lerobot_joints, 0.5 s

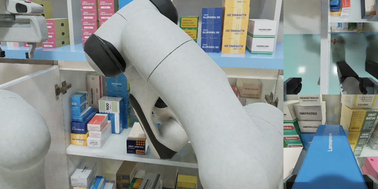R joints 70 49 -50 -134 -1 213 93, 586 -29 131, 79 0 -61, 0 -100 -1, 75. L joints -42 -73 41 -140 41 76 29, 266 386 436, -1 0 -100, 0 -100 0, 78. Camera -450 -141 563, 93 20 -29, 21 -98 0
{"right_j1.pos": 69.8, "right_j2.pos": 49.5, "right_j3.pos": -50.1, "right_j4.pos": -134.5, "right_j5.pos": -1.5, "right_j6.pos": 213.2, "right_j7.pos": 93.3, "right_grip.pos": 96, "left_j1.pos": -41.7, "left_j2.pos": -73.5, "left_j3.pos": 41.3, "left_j4.pos": -140.3, "left_j5.pos": 40.7, "left_j6.pos": 75.8, "left_j7.pos": 29.2, "left_grip.pos": 100}

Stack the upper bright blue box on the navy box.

{"right_j1.pos": 78.8, "right_j2.pos": 50.5, "right_j3.pos": -51.4, "right_j4.pos": -134.4, "right_j5.pos": 4.8, "right_j6.pos": 208.4, "right_j7.pos": 93.5, "right_grip.pos": 93, "left_j1.pos": -41.7, "left_j2.pos": -73.5, "left_j3.pos": 41.3, "left_j4.pos": -140.3, "left_j5.pos": 40.7, "left_j6.pos": 75.8, "left_j7.pos": 29.2, "left_grip.pos": 100}
